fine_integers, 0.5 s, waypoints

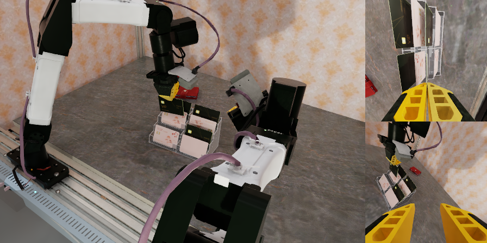R 278 -173 238, 70 68 -22, 68 -55 48, 40. L 328 84 152, 1 -15 -99, -100 -8 0, 0. Camera -310 -408 617, 68 47 -57, 58 -82 0
27751,-17311,23847,-18763,-13923,-18524,3968,32818,8387,15157,22307,-20495,1707,17

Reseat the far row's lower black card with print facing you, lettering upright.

27752,-17311,23850,-18757,-13925,-18534,4000,32239,8563,14131,22198,-20502,858,0
